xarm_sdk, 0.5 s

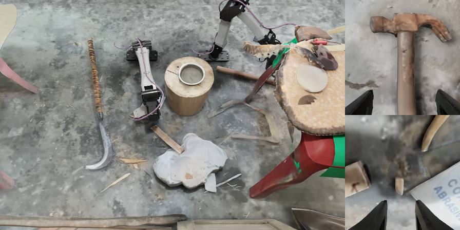R 436 -142 52, -3 0 -100, -93 -38 3, 28. L 174 567 115, 14 47 -87, 95 -31 -2, 62. Camera 1056 -48 1297, -45 1 -89, 0 100 1
right.set_servo_cartesian([435.7, -141.9, 52.1, 178.6, 0.8, -67.8])
right.set_gripper_position(261)
left.set_servo_cartesian([174.5, 566.6, 114.9, -178.9, -29.5, 71.2])
left.set_gripper_position(589)

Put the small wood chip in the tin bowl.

right.set_servo_cartesian([438.6, -142.7, 12.4, 179.1, 0.4, -69.1])
right.set_gripper_position(267)
left.set_servo_cartesian([174.3, 566.7, 115.0, -178.9, -29.5, 71.1])
left.set_gripper_position(596)
